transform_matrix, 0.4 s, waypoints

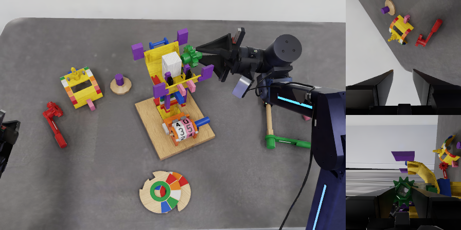R 449 -73 242, 6 100 7, -1 7 -100, 26. L 243 309 227, 81 0 -58, -51 49 -71, 31. Camera 8 -2 700, 51 -2 -86, 0 -100 2
right matrix: 0.998 -0.012 0.056 0.449 -0.055 0.070 0.996 -0.073 -0.015 -0.997 0.069 0.242; gripper: 0.026
left matrix: -0.289 -0.508 0.811 0.243 -0.872 0.490 -0.004 0.309 -0.396 -0.708 -0.584 0.227; gripper: 0.031

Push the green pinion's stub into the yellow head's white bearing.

right matrix: 0.996 -0.026 0.082 0.451 -0.079 0.078 0.994 -0.067 -0.032 -0.997 0.076 0.238; gripper: 0.000
left matrix: -0.289 -0.509 0.811 0.244 -0.872 0.490 -0.002 0.309 -0.396 -0.708 -0.585 0.227
